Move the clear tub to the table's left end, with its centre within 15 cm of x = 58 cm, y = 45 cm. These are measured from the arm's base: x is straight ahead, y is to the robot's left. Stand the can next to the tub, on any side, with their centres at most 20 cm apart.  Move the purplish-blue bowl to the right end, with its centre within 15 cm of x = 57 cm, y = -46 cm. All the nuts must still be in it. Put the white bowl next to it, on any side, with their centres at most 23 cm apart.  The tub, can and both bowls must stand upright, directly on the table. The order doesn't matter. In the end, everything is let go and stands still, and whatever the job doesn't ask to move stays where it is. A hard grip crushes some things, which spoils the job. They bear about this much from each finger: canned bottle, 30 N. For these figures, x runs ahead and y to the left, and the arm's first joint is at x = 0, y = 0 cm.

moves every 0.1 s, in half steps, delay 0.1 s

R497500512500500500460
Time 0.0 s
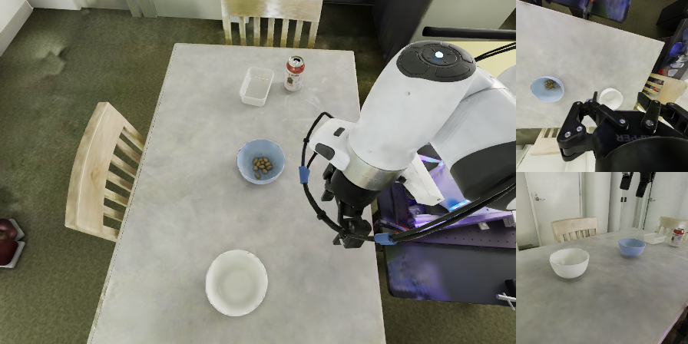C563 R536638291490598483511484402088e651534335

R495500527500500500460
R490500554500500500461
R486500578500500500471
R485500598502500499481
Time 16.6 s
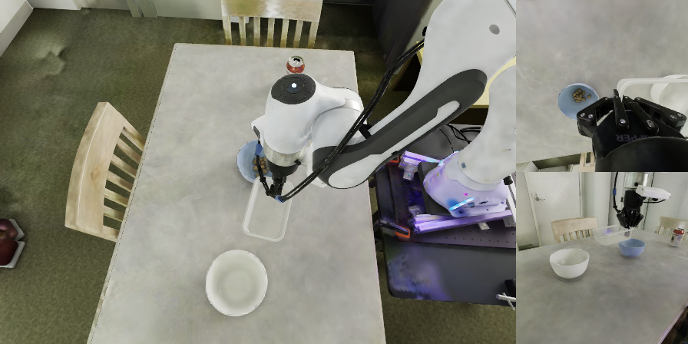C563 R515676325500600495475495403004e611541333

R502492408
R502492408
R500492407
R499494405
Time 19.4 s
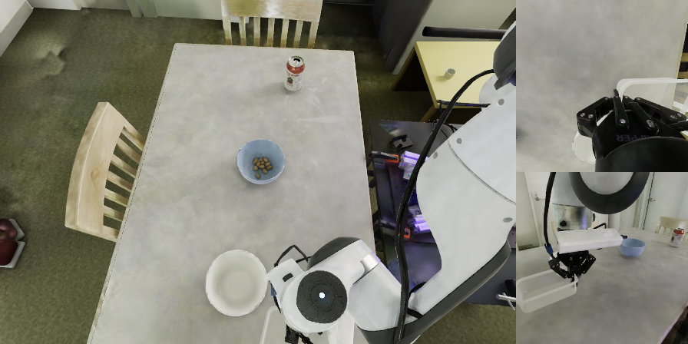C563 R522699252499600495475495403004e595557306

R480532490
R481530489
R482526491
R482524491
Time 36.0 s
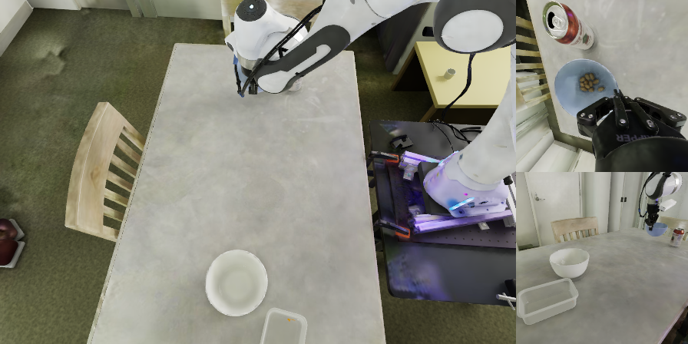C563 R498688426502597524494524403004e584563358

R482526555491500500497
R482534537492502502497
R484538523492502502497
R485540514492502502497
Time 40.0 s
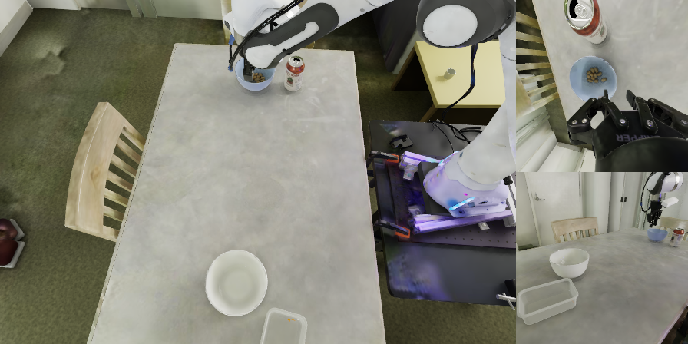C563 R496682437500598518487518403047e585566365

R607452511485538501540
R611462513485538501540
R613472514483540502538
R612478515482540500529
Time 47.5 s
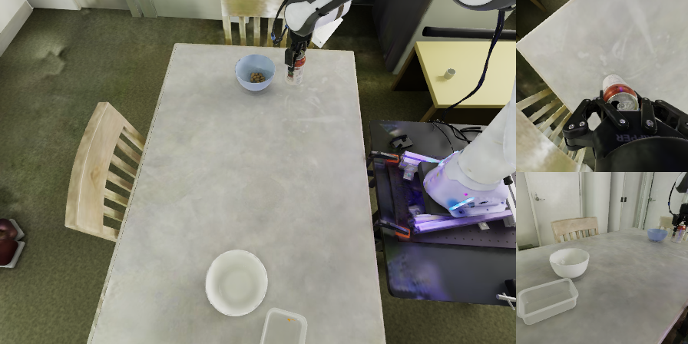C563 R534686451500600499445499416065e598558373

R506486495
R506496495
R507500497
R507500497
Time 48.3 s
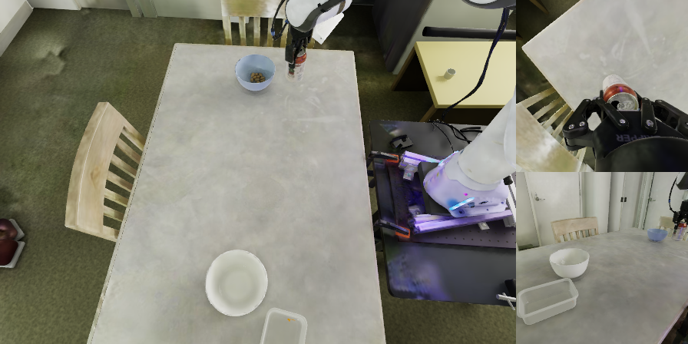C563 R535684451501600499445500417065e599556372

R500496500
R500496500
hold
hold
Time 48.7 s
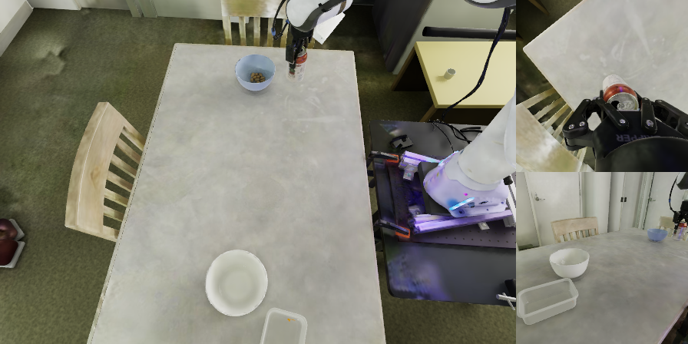C563 R535683450501600499445500417065e599556371

hold
R497502504
R497502504
R497502504
hold
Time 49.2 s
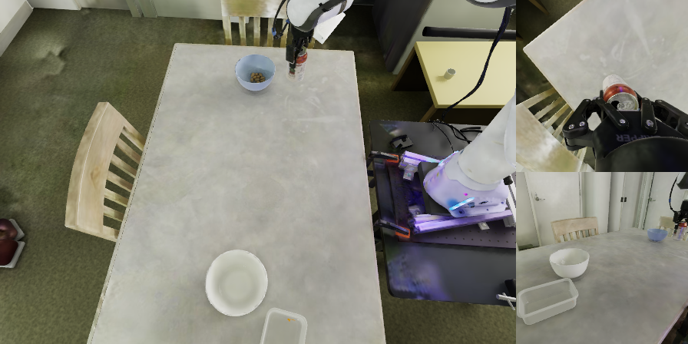C563 R535683450501600499445500417065e599556371

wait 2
R499500489
R501498479
R501496455
R503490437
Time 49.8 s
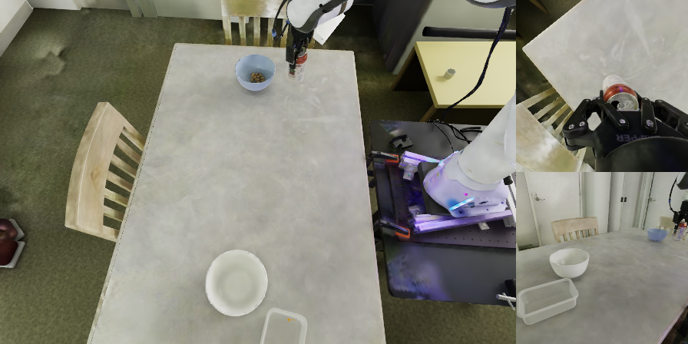C563 R535683449501600500445500417065e599555371

R506488415501498502500
R509486403
R511486395501494502500
R515486393500494500500
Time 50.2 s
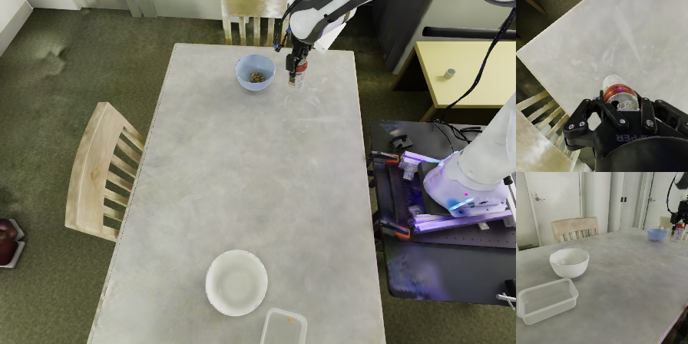C563 R535683439501600500446501416065e601552366

R515486393498492501500
R516486395498490501500
R514486396499488503500
R513486398499486503500
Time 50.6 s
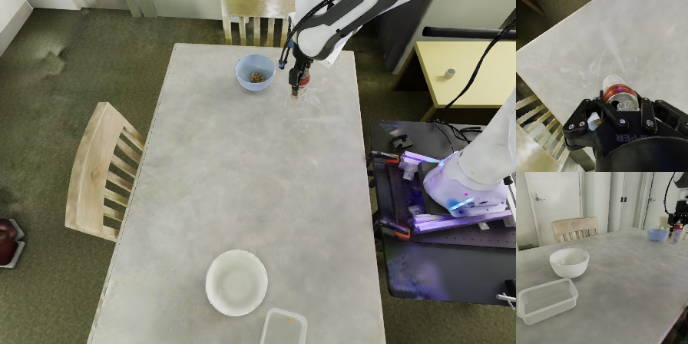C563 R536683424501600500451500413065e606547360

R513486398501486502500
R513488398501484502500
R513488398501482502500
R511488399499480503500
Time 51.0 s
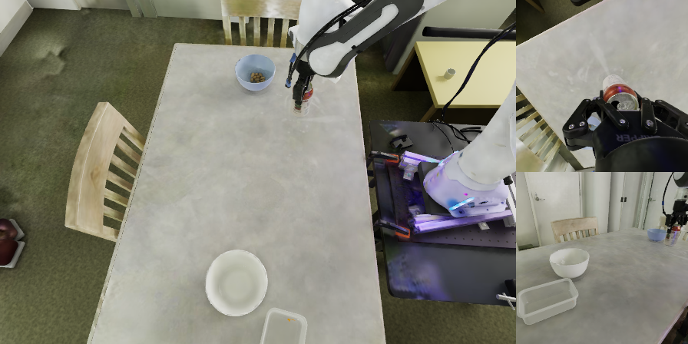C563 R537682409501600500458501409065e610543355

R512488401499480503500
R511486404499478503500
R511486404501478502500
R509488404501478502500
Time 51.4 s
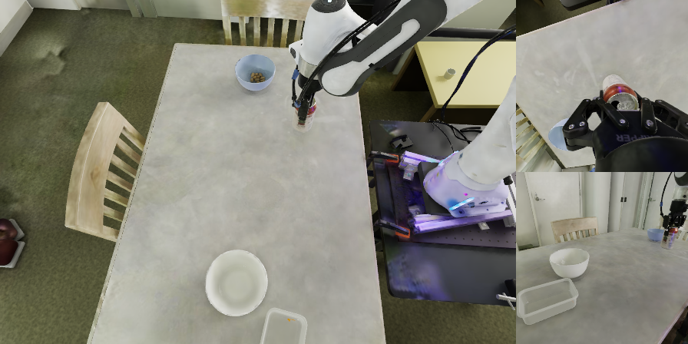C563 R538682394501600500469500405065e615540350

R509488404501478502500
R509488404498478501500
R509488404498478501500
R508488405501478502500
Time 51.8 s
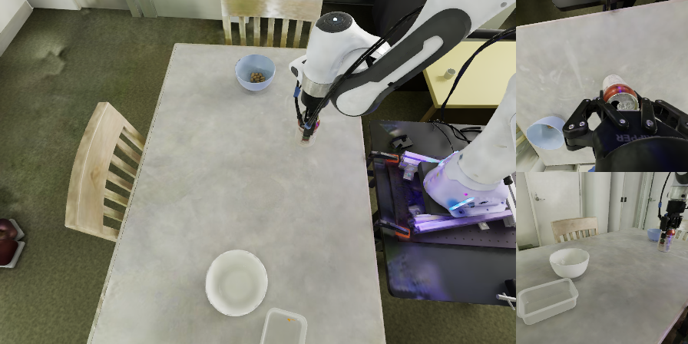C563 R539682379501600500481500402065e619538346

R506488406501476502500
R506488406501476502500
R506488406501478502500
R506488406501478502500
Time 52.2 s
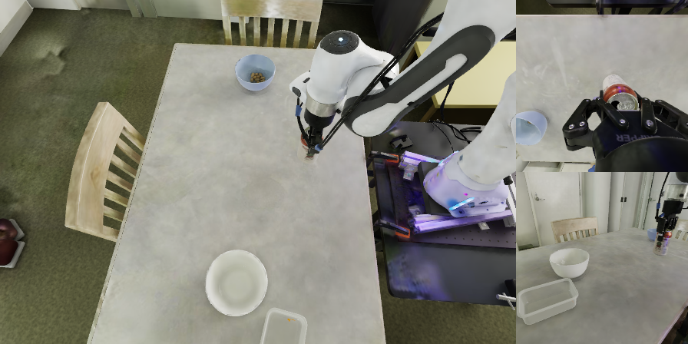C563 R540682364501600500494500400065e622537343

R507490408499478503500
R507490408499478503500
R505490409499478503500
R504490407499478503500
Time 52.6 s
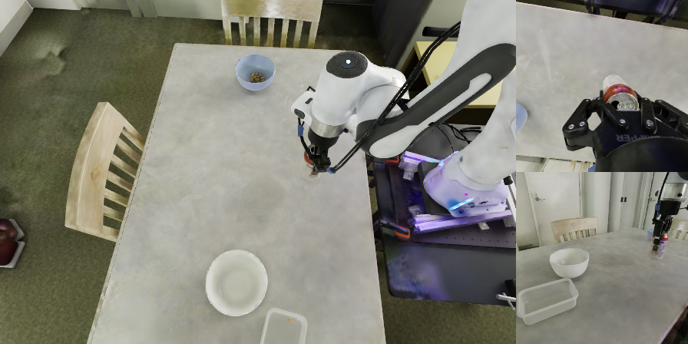C563 R542682349501600500507500400065e625536340

R503490405499478503500
R502490403498480501500
R502490403498480501500
R502490403498480501500
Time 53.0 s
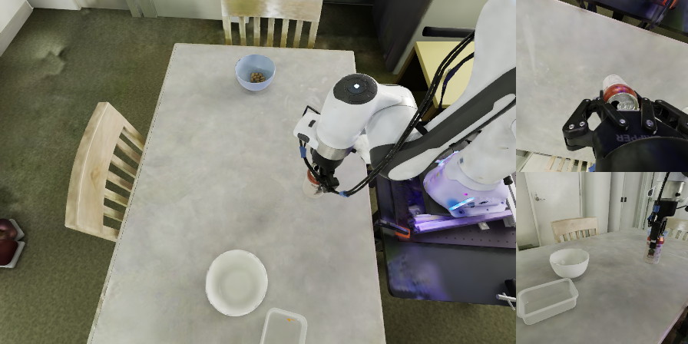C563 R543682335501600501520500402065e626536337

R502492403498480501500
R502492403498480501500
R501492402498480501500
R499494401498480501500
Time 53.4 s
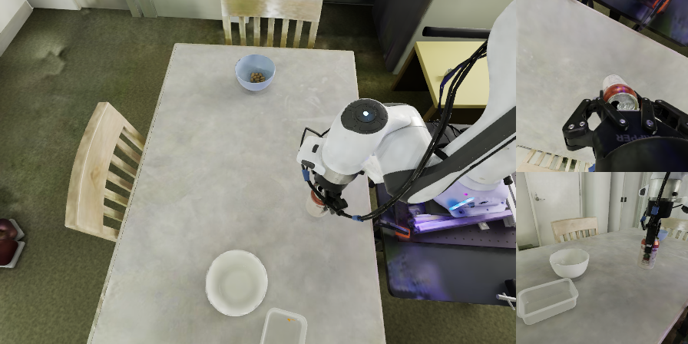C563 R544682321500600501532501405065e627536334

R497494402498480501500
R493494399497478499500
R491496398497478499500
R488500397497478499500
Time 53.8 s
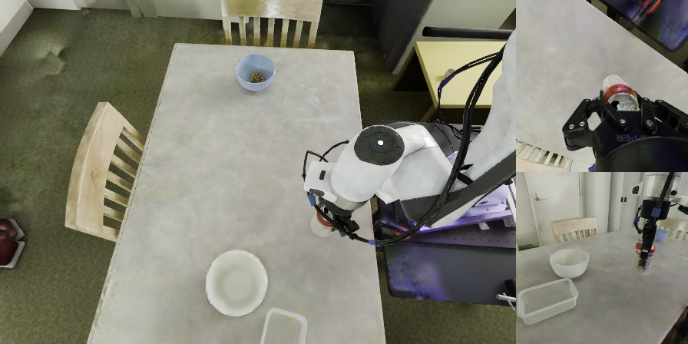C563 R546681306499600501544501410065e627536332

R488504397498480496500
R487506395498480496500
R487506395500482496500
R487508395500482496500
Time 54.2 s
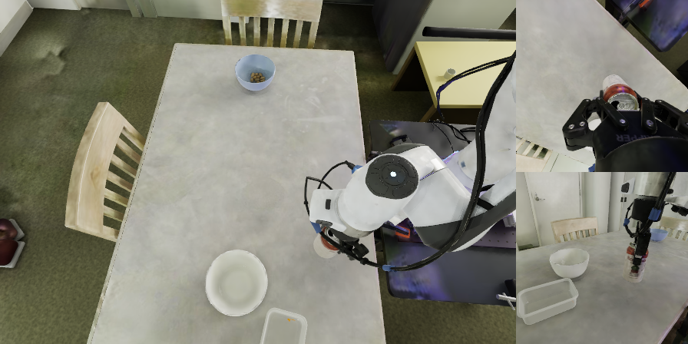C563 R547681292498600500554501416065e625536329

R489508394500484496500
R491508393500484496500
R491510393502486495500
R491510393502488495500
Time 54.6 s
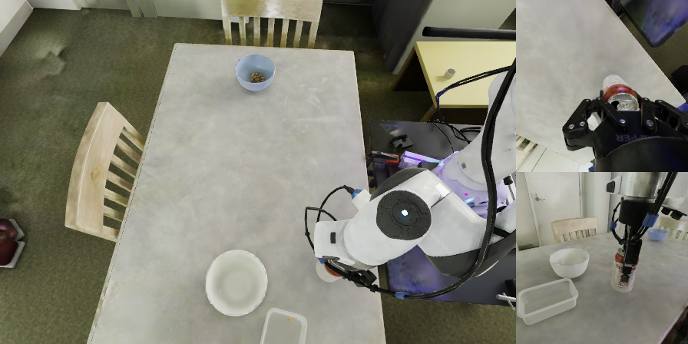C563 R548682278497600499562501422065e621538326

R492512395501490493500
R492512395501492493500
R492516395501494493500
R492518395504496494500
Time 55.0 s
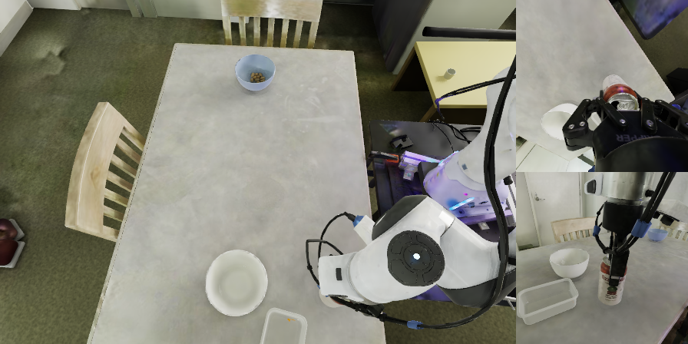C563 R549683263497600499568501426065e616540322

R491516422504498494500
R490520429504500494500
R487520437502502495500
R487520442502502495500
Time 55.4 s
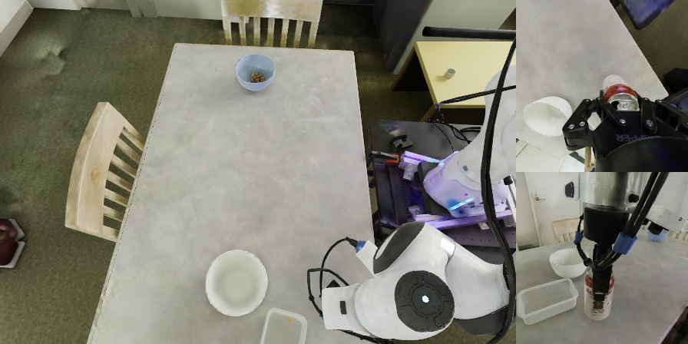C563 R549685252498600499569501428065e611543318

R489528454504502494500
R489532468504502494500
R488534479505504496500
R486532485505504496500
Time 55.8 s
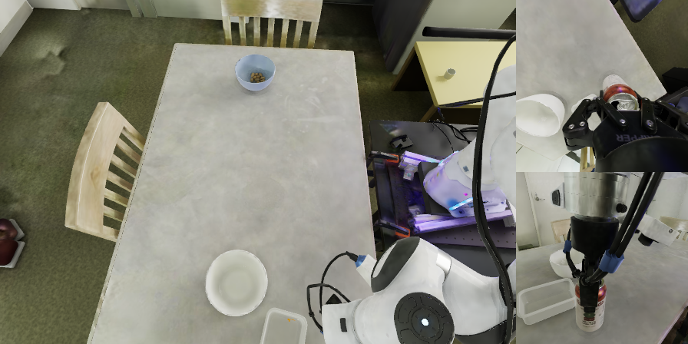C563 R550688246499600499570500428065e607546315

R483528488
R483524488
R482524491
R482522491
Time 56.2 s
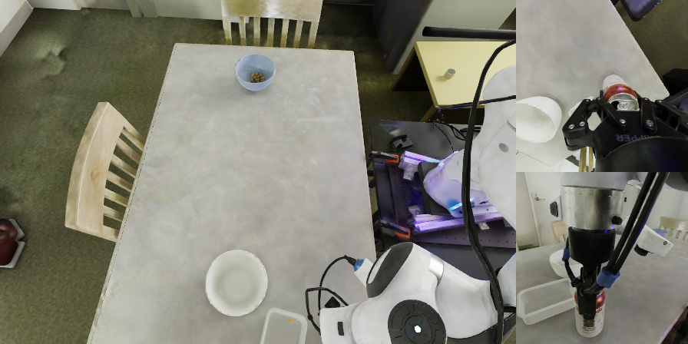C563 R550692245500600500570500428065e605548313

R482520491
R481516489500502500523
R481510489500502500524
R481508489500502500520
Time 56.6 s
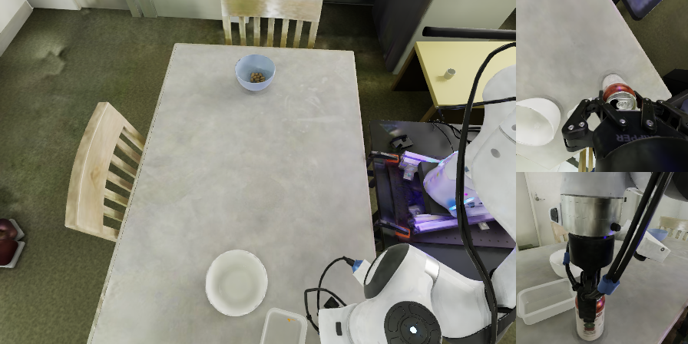C563 R550694246500600500570500428073e603549312

R484506490500504500511
R484506490
R487506491
R490506494
